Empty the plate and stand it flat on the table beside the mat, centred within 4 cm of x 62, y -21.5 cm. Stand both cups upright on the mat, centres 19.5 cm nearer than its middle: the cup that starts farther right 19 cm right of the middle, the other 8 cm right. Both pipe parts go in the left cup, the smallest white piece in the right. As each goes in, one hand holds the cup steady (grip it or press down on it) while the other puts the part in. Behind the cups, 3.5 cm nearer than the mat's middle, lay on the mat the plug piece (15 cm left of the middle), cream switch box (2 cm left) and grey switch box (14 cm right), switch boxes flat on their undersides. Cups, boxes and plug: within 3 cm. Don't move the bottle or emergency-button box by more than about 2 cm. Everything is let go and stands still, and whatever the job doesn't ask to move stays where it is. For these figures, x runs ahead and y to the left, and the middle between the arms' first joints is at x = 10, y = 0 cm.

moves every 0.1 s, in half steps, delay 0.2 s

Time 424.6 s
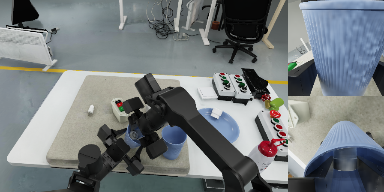C542 R492628344456587523549545425027 L495634349564503577570539440064

hold
R500502500500500500514
R500502500500500500508
hold
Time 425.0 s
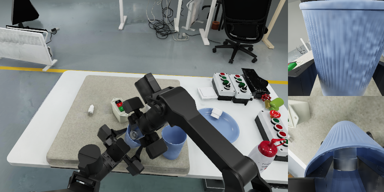C542 R492628344456587523549544425030 L495634349564503577570539440064

hold
hold
hold
hold
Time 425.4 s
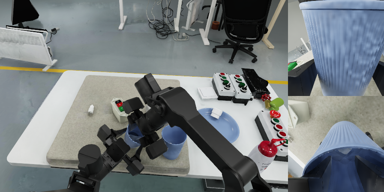C542 R492629344456587523549544425033 L495634349564503577570539440064

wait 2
R504478493504500502500
R509460487504500505500
R515434476508500506500
R520422470510500507500
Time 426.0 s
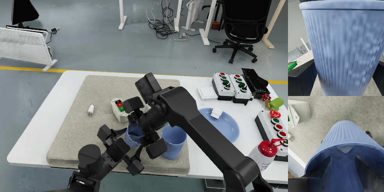C542 R493625343455586525548547426033 L495634349564503577570539440064

R519432472510502507500
R515450476508500506500
R508478488
R504492497
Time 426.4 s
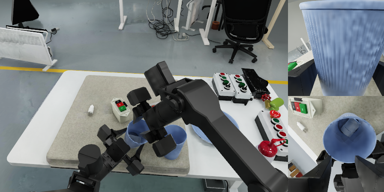C542 R496611338451582530546554429033 L495634349564503577570539440064

hold
hold
hold
hold
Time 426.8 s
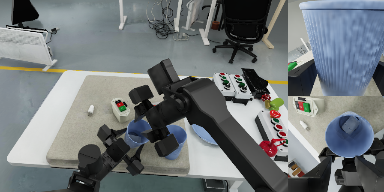C542 R497610338450581531545554429033 L495634349564503577570539440064

hold
R523506521506500492524
R544510541515502483524
R575516563523502473511
R592520574525500464500
R605520576523500460500
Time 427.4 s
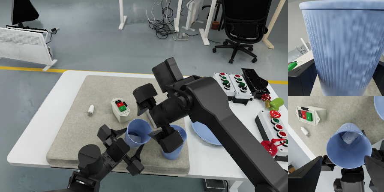C542 R504612344458583538550556434057 L495634349564503577570539440064

R608518571521500459500
R607522568518500460500
R607526568515500458500
R604534569510498458500
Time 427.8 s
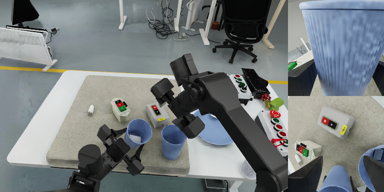C542 R525615359480584550566549443057 L495634349564503577570539440064

R602538568508498459500
R600544564506500462500
R598550563503500463500
R598554559500500464500
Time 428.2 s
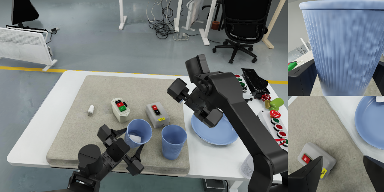C542 R546623373503583555578532447057 L495634349564503577570539440064

R602556555499500463500
R603556548494502463500
R604558542492502462500
R587548531493502470500
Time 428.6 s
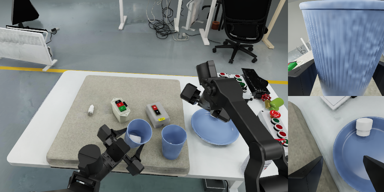C542 R566635384523581554584511447057 L495634349564503577570539440064

R570538522494500477500
R536520509497500489500
R512506504
hold
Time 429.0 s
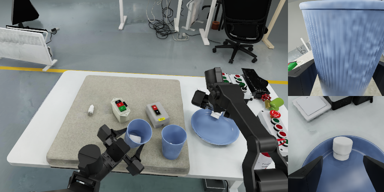C542 R581643389537578551584495447057 L495634349564503577570539440064

hold
hold
hold
hold
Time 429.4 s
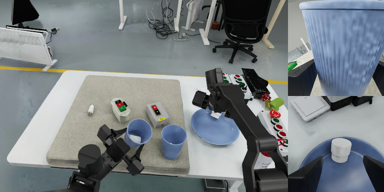C542 R580643389537578551585495447057 L495634349564503577570539440064

R504512509509510505500
R509524518515520510500
R517540524512516508500
R520548526505508503500
R518544523
R512538520
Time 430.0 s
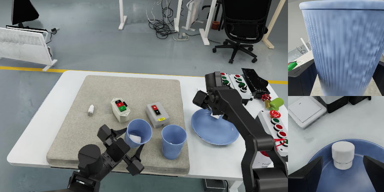C542 R583650393538576553579503438057 L495634349564503577570539440064

R509524513
R506514510
R503506504
hold
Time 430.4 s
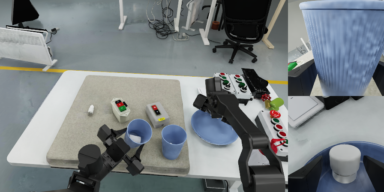C542 R585655395539576553579503438057 L495634349564503577570539440064

hold
hold
hold
hold
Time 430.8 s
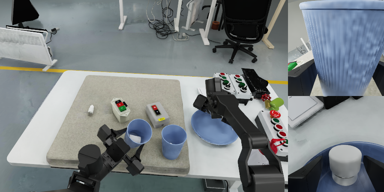C542 R585656396538576553579503438057 L495634349564503577570539440064

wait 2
R500500500500500500491
R500500500500500500491
R500500500500500500482
R500500500500500500482
R500500500500500500482
R500500500500500500482
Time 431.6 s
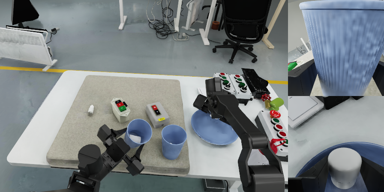C542 R585656396538576553579503438037 L495634349564503577570539440064

R500500500500500500482
R500500500500500500491
R500500500500500500491
R500500500500500500491
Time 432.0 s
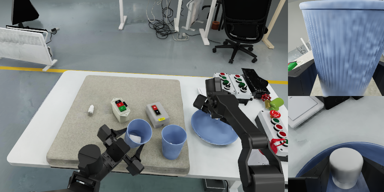C542 R585656396538576553579503438036 L495634349564503577570539440064

hold
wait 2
R500486500502500501490
R500470500506500501490
R500442500512500499490
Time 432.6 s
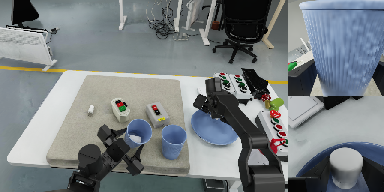C542 R585656396538576553579503438036 L495634349564503577570539440064

R501422498514500498490
R499430497512500499490
R499446497510500498490
R501474498
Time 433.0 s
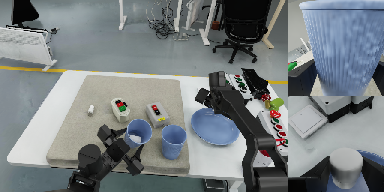C542 R585642396538571559579508439036 L495634349564503577570539440064

R500492500
hold
hold
hold
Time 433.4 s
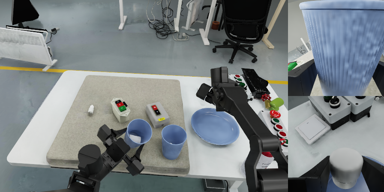C542 R585639396539569561579509439036 L495634349564503577570539440064

hold
R472490493500498504490
R444476487502496510490
R410462474503494515490
R389452466504492518490
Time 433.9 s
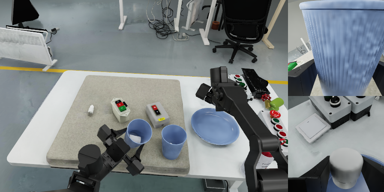C542 R580637394536570561579511440036 L495634349564503577570539440064

R386450455503492520490
R388450452502492519490
R390452442501492521490
R395452437501492521490
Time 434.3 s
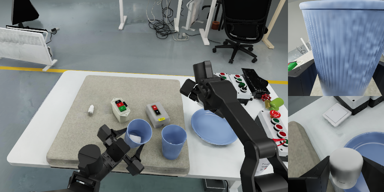C542 R557627387524573564580522445036 L495634349564503577570539440064

R399454430499492520490
R401456425497492519490
R409456418496492521490
R412456412496492521490
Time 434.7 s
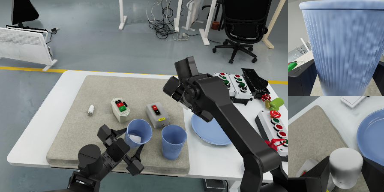C542 R537618373511576565579532448036 L495634349564503577570539440064

R414462409494492521490
R415466407492492521490
R405488413487492520490
R400506420486492520490
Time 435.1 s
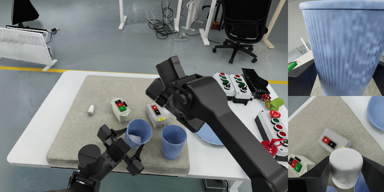C542 R519609355497579562577542451036 L495634349564503577570539440064

R413520442486494515490
R431524460487496509490
R466516483494498504490
R489504495
